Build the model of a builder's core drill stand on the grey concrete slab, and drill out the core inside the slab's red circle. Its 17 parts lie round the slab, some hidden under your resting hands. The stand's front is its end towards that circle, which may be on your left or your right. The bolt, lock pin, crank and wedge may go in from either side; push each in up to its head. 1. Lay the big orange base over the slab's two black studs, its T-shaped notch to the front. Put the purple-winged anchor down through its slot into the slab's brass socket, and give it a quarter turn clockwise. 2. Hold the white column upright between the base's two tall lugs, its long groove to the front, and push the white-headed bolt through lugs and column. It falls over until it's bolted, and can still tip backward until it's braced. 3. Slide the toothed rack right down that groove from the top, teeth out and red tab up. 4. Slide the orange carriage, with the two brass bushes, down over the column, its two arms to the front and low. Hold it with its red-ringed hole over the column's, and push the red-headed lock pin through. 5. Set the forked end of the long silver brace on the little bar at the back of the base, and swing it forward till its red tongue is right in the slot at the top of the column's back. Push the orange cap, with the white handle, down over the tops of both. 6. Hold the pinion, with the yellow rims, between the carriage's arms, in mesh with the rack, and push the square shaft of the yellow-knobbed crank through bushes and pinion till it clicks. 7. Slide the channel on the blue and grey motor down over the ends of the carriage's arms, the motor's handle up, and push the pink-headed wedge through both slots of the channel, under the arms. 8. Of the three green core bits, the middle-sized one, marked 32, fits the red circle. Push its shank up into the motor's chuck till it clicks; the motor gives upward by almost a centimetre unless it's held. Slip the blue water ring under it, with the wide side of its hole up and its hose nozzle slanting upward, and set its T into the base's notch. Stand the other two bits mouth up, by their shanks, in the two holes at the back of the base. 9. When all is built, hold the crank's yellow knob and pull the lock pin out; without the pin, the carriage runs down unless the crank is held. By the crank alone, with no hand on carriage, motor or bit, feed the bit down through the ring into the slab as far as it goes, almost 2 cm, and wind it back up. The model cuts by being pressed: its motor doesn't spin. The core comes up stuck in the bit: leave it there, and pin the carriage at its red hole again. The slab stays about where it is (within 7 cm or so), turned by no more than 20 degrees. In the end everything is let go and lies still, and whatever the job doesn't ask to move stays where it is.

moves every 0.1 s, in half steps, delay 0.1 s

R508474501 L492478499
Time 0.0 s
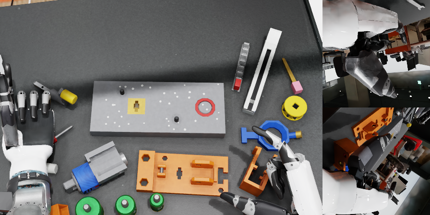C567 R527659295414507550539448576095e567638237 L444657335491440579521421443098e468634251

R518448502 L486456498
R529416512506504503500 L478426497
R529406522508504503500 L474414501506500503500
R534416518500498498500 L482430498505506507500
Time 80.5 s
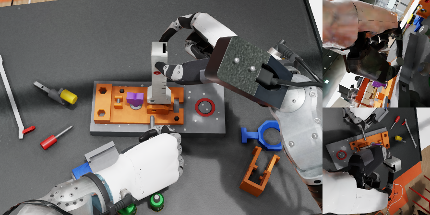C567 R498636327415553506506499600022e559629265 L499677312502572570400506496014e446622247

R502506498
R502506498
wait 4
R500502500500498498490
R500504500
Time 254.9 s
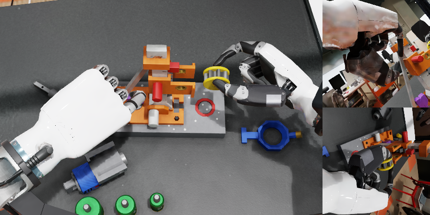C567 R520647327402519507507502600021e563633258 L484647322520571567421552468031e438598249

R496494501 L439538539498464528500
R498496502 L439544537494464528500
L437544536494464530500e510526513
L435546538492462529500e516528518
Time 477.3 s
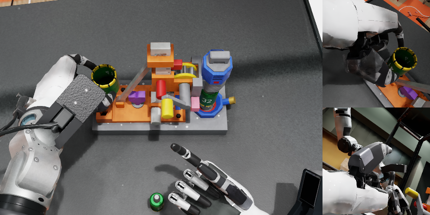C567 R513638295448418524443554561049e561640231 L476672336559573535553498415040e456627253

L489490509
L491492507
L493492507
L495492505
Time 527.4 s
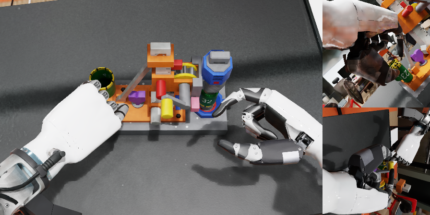C567 R518637300402515489487483598032e576631241 L477665323507576565421544457031e444624239

R489486507542500473500 L501484496514484466500
R491486507543500475500 L499486496514484466496
R491484507543500475500 L497486494513484463500
R493484509545500476500 L497488494511484461500
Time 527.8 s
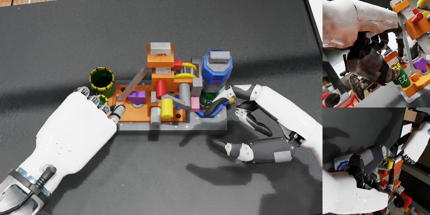C567 R516637300405530492482466592032e577631242 L477664322516570570433560455031e445628235

R493484509543500475500 L497490490509484459500
R493484511545500478500 L497492490508484457500
R493484511545500478500 L496494487504484456500
R493484511545498478500 L498494486500486454500
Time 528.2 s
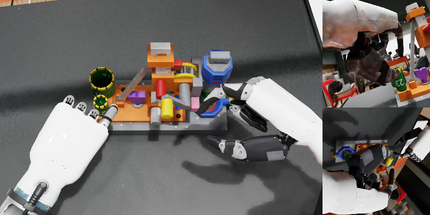C567 R514638300410545500474448581032e577630244 L477662320526561575455576453031e448631232

R493484509543498477500 L502496484498488453500
R493484509543498477500 L504498482496490453500
R493486511543498475500 L504498482494490453500
R492486513543498475500 L504498482490490454500
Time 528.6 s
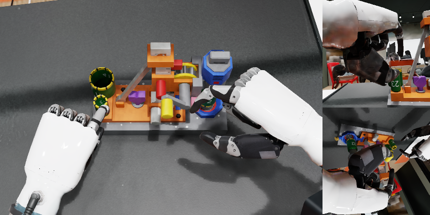C567 R511638301418556510464435566032e577630245 L477662318536554576480584450031e450634230

R494486513543498475500 L506498483488492454500
R495486511543496477500 L506500483484494454500
R495486511541496477500 L508500483482496453500
R492488513541496475500 L508502483479496455500
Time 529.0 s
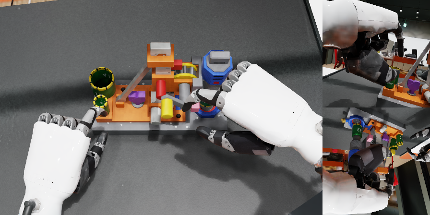C567 R510639302426564521451428549032e576630247 L477662316546549574505582443031e452635228

R492490513541496475500 L510500483479498455500
R492490515541494475500 L512498483477498457500
R492490515539494475500 L514496484475500457500
R492492515540492473500 L514496484473500458500
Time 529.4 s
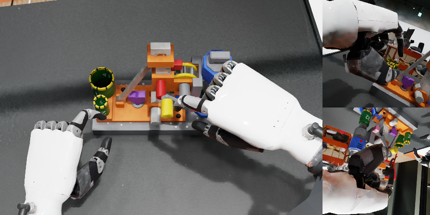C567 R508640304436569534438428529032e576629249 L478663314556546569526570433031e453636226

R490496513538492473500 L514494486473502458500
R490500513538492473500 L516494486473502460500
R488500513536492472500 L514496488471502460500
R486508518534492474500 L514498488471502462500
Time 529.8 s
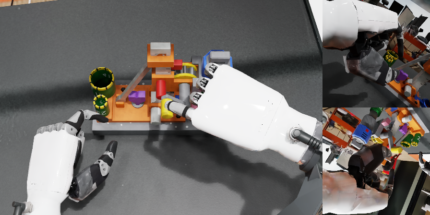C567 R507642306446571546424435510032e575628252 L480663313566542562539551423031e454636223

R483512520527494477500 L512498487470502464500
R488512517518496484500 L509500489479502475500
R496506514509500493500 L511500489477502475500
R501498510 L511500489473502472500
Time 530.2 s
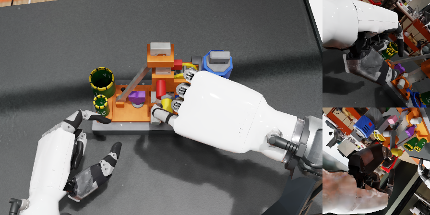C567 R505645308452571552417444500032e574628254 L482663312573538556546532417031e453636221

R501492508 L514500488468502466500
R501490508 L512500487466502465500
R501490508 L512502487466502465500
R501490508 L512502487466504465500
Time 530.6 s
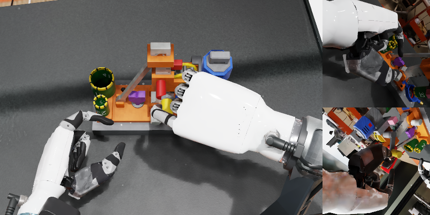C567 R505645308452571552417444500032e574628255 L483663311581533549550506414031e453636221

R501490506 L513502490464504465500
R501492506 L513500492464504465500
R501492504 L513498492466504465500
R500496502 L513500490466504465500
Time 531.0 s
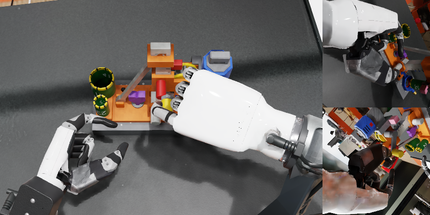C567 R506644309452570553417444500032e574628255 L486663309587525543548479415031e452635223

L513500492466502465500
L513500492466502465500
L513500492466502465500
L513500492466502465500
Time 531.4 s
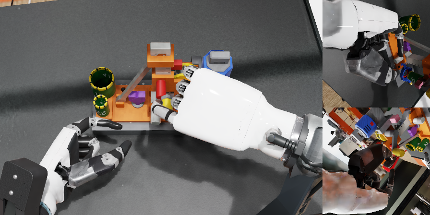C567 R505644309452570553418443500032e574628255 L488663309591514539541454421031e451635226

L509502493464502465500
L509502493464502465500
L507504491477500475500
L505504491487500488500
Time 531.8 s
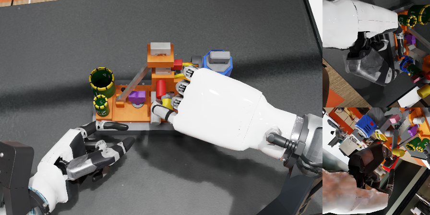C567 R505644309452570553418443500032e574628255 L490663308593504537530434432031e451634229

L505502493
L503502492
L503500494
L503500494
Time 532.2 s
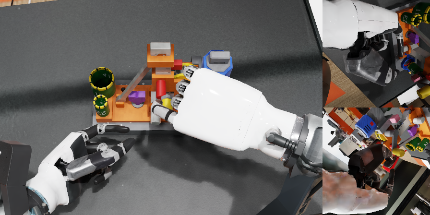C567 R505644309452570553418443500032e574628255 L490663308593503537529432433031e451634229

L502500496
L502502496
hold
L504500499490500487500
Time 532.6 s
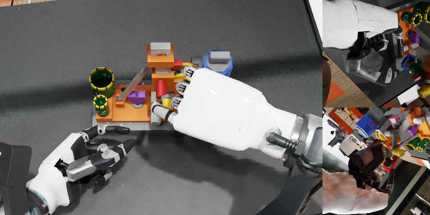C567 R505644309452570553418443500032e574628255 L491663307593503537529432433031e451634230

L506500501479500475500
L508500503470498466500
L507500505468498464500
L508500503469496462500
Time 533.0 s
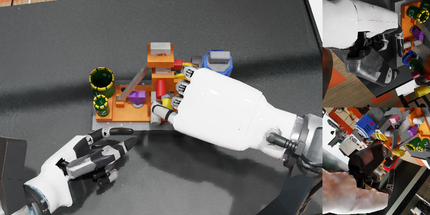C567 R505644309452570553418443500032e574628255 L492662307592493538518420443031e451634232

L507500505469496462500
L509498505469496460500
L509498507471494460500
L509498505471494458500
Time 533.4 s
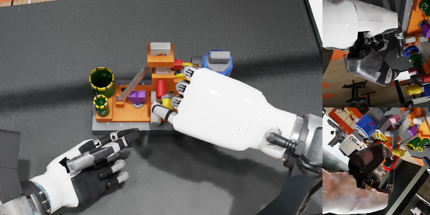C567 R505644309452570553418443500032e574628255 L494661308588480543500409458031e453634236

L509498507473494458500
L509498507473492458500
L511498509473492458500
L511496509475492459500
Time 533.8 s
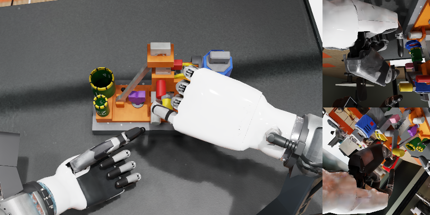C567 R505644309452570553418443500033e574628255 L497660309580467551479406472031e455635240

L511496511477490459500
L511494511479488457500
L510492515479488455500
L510494515481490455500
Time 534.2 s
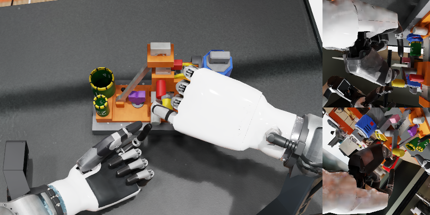C567 R505644309452570553418443500033e574628255 L498659311567457561459411482031e458635243

L512494516483490456500
L509498509488492470500
L509498507491494479500
L509492511494496483500
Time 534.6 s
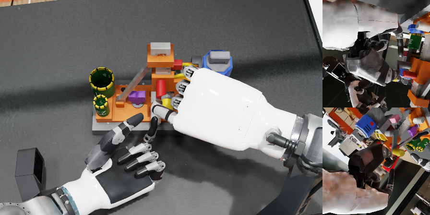C567 R505644309452570553418443500033e574628255 L499657314554450568444419485031e461635246

L512494514492496481500
L512494514493496479500
L511496509494496483500
L508500503497498492500
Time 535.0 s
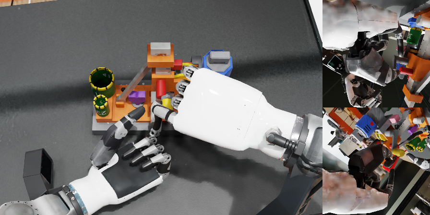C567 R505644309452570553418443500033e574628255 L500655316546447571436425485031e462634248

L508502499
L504500501
L504498501
L504498501
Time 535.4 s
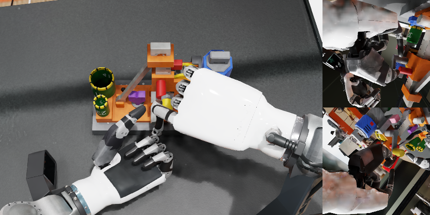C567 R505644309452570553418443500033e574628255 L501656316545447572435425485031e463634248

L504500501
L504502499
L504502499
L504502499
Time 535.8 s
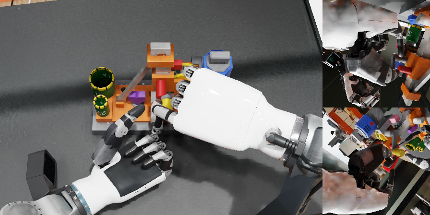C567 R505644309452570553418443500033e574628255 L501655316544446572435426485031e463634249

L504500499
hold
hold
hold
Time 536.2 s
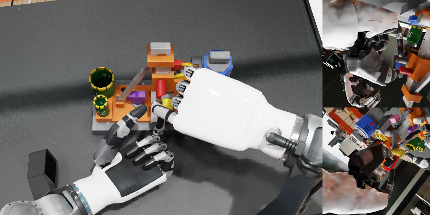C567 R505644309452570553418443500033e574628255 L501655316545447571435425485031e463634249

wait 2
L503498504
L507494509498502500500
R499508504 L508492513
R497516508498500498500 L508488515
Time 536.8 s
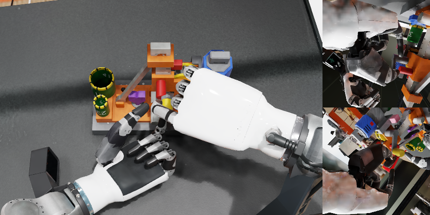C567 R505644309451569553418443500033e574628255 L503655317547448571435425487031e463634249

R495526509 L506486519
R493528509 L501482520
R495520505 L498486516
R497516506 L498490514
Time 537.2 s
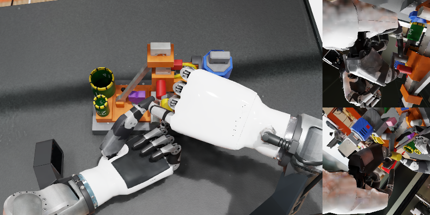C567 R505648310452571552417444501033e573628255 L504654319547448571435425488031e464633251

R495514505 L500488514
R495516505 L500488516
R495516505 L500486518
R495516505 L500486518
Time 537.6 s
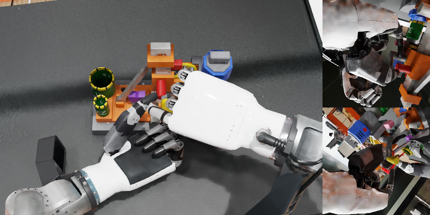C567 R504650311452571552417444501033e572629255 L505652320547448571435425488031e465633252

R495514505 L500488516
R498510504 L497490512
R498504504 L495492509
R498500502500498498493 L493492507500496498493
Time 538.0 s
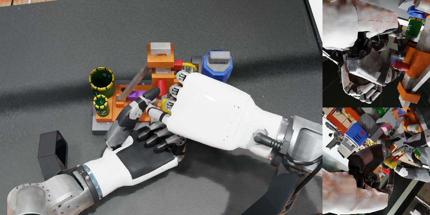C567 R504652311452571552417444501033e571629256 L506652322547448571435425488031e465633252

R498500502500498498493 L495492507500496498493
L493490507
R498502498 L495492505
L496496503
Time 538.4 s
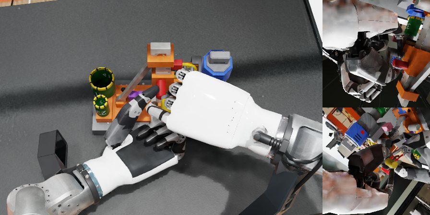C567 R504652312452571552417444501031e571629256 L506651322546448572435425488026e465633252

L498496504
R498500500500500500472 L498498502500500500477
R500500500500500500472 L500500502500500500477
R500500500500500500490 L500500500500500500491
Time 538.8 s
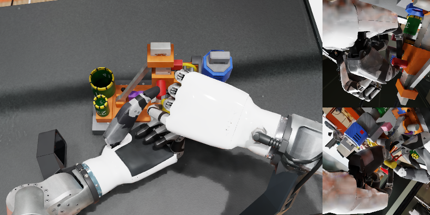C567 R503652311452571552417444500015e571629256 L505651322545448572434426487014e465633252

R500500500500500500490 L500500500500500500491
R500500500500500500490 L500500500502500500491
hold
hold
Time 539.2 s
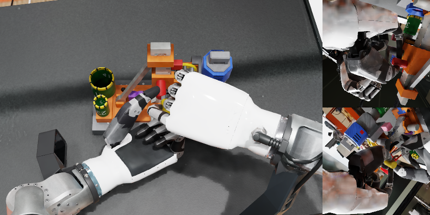C567 R503652311452571552417444500015e571629256 L505651322545447572434426487014e465633252

hold
hold
hold
hold
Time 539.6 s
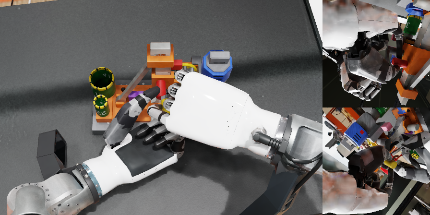C567 R503652311452571552417444500015e571629256 L505651322545447572434426487014e465632253

hold
hold
R498502502
R496504503
R496504503 L501500494
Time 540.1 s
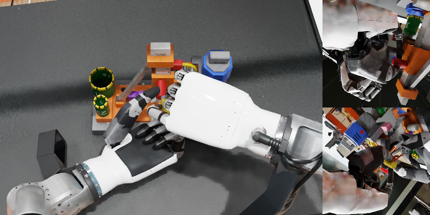C567 R503652312452571552417444500015e571629256 L505651322545447572434426487014e465633252

L500500488
L501498476
L502500468
L501498474
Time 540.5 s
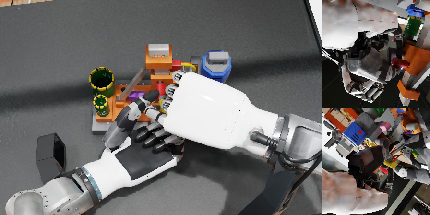C567 R503653312452571551417444500015e571629257 L505651320545447572435425486014e466635248

L501498476
L501498476
L501496474
L501496480
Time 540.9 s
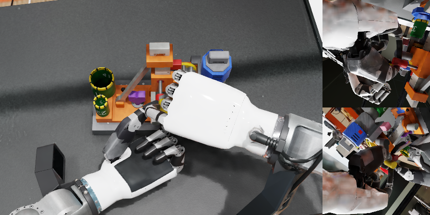C567 R503653312452571552417444500015e571629257 L505652316545448572435425486014e467638243

L500496482
L500496482
L501494480
L501494480e519512480
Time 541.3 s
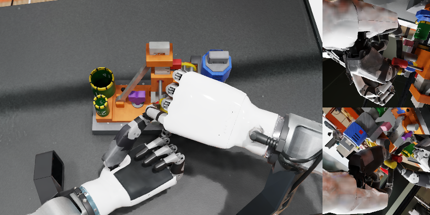C567 R503653312452571552417444500015e571629257 L505652314546448572435425487014e468640240

L500496484e518508486
L500502488
L501500490
L503502492
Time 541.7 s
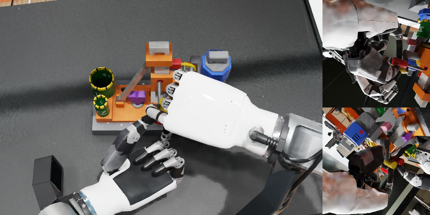C567 R503653312452571552417444500015e571629257 L505651313545447572435425486014e469641239

L503502492
L503502492
L503502494
L502502496
